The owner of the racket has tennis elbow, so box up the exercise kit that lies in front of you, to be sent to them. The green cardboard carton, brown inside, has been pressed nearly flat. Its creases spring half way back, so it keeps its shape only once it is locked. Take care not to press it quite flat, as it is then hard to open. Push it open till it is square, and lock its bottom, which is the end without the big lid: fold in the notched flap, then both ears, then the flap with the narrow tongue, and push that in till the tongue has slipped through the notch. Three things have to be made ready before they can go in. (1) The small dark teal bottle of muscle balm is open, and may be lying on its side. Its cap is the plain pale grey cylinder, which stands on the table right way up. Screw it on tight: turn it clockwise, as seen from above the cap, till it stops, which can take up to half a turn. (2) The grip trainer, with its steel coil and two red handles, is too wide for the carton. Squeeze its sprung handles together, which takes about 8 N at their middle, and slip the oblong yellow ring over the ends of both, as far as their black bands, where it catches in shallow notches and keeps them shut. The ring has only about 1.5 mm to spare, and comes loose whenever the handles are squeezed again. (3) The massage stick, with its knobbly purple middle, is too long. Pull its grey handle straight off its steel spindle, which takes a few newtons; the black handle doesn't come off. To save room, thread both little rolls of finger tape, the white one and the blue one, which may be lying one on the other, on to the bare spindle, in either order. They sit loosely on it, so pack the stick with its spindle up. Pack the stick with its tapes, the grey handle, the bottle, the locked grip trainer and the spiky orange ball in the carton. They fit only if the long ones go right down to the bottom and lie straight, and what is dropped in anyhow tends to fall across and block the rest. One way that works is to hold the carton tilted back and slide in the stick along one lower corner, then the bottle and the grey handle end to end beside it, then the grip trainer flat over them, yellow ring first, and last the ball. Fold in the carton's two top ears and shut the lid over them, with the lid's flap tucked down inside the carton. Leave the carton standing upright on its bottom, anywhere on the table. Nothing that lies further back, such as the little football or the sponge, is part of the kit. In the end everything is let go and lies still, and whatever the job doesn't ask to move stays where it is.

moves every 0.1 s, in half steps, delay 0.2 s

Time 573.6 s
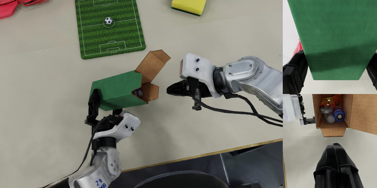C570 R515641302420560504511508599000e579609267 L478655306497517598560579488064e445637237

R467556504
R471514505
R470478507
R466458506
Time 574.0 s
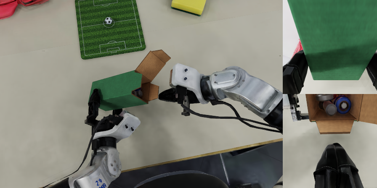C570 R510649302420559504511507599000e577613268 L478655306497517598560579488064e445637237

R463454501
R463452501
R463450503
R488432500 L504504501
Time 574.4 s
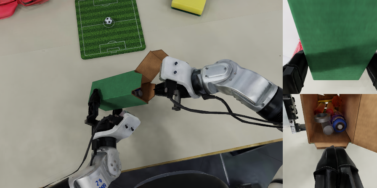C570 R505643304421562506512506599000e573611272 L478655307496516599560579490064e445637237

R511410498503496507500 L506508499
R482392499504494509500 L507512497
R455408502
R428446503
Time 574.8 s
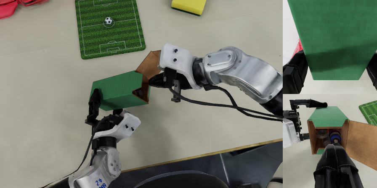C570 R504632305421561507512505599000e571606274 L478656306497518598560579487064e445637237

R427484511
R443506510
R485522505
R520536500
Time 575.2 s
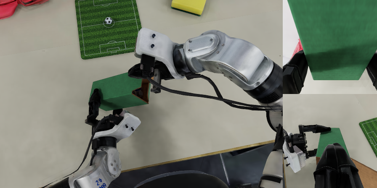C570 R490623306420560504509507599000e563603279 L478656307497518598560579488064e445637237

R532546492
R530544489
R529540489
R533544488 L500496502
